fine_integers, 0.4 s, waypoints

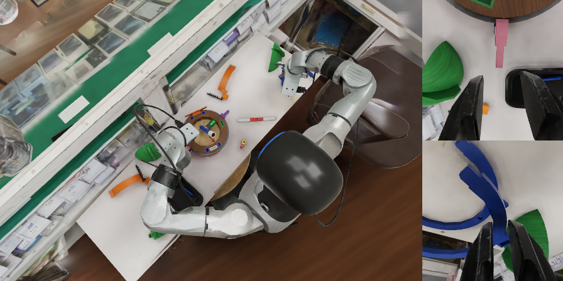R 238 -361 60, 18 -20 -96, 79 61 2, 12. L 270 132 113, 0 -6 -100, -100 -6 1, 30. Camera 82 155 919, 18 -16 -97, -67 -74 0
23793,-36068,6007,12799,25902,-1485,1181,26996,13164,11269,22590,-21203,577,3000

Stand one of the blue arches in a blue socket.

24673,-26899,9262,9413,26948,3714,0,26719,8717,14759,19523,-18229,4940,3018
